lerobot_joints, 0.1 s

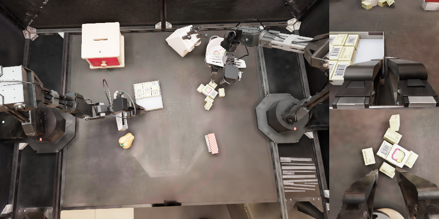R joints -48 9 30 26 68 -146, 155 -214 53, -47 14 -87, 13 99 9, 27. L joints 10 14 66 4 -53 1, 53 95 28, 10 -90 -42, -99 -11 1, 1. Camera -146 15 917, 22 -1 -98, -4 -100 0
{"right_j1.pos": -47.8, "right_j2.pos": 8.8, "right_j3.pos": 30.2, "right_j4.pos": 25.7, "right_j5.pos": 68.0, "right_j6.pos": -145.6, "right_grip.pos": 45, "left_j1.pos": 9.8, "left_j2.pos": 13.8, "left_j3.pos": 66.0, "left_j4.pos": 4.4, "left_j5.pos": -53.2, "left_j6.pos": 0.6, "left_grip.pos": 1}

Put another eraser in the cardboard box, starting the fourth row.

{"right_j1.pos": -49.2, "right_j2.pos": 9.9, "right_j3.pos": 30.1, "right_j4.pos": 24.9, "right_j5.pos": 70.9, "right_j6.pos": -149.1, "right_grip.pos": 44, "left_j1.pos": 9.8, "left_j2.pos": 13.8, "left_j3.pos": 66.0, "left_j4.pos": 4.4, "left_j5.pos": -53.2, "left_j6.pos": 0.6, "left_grip.pos": 0}
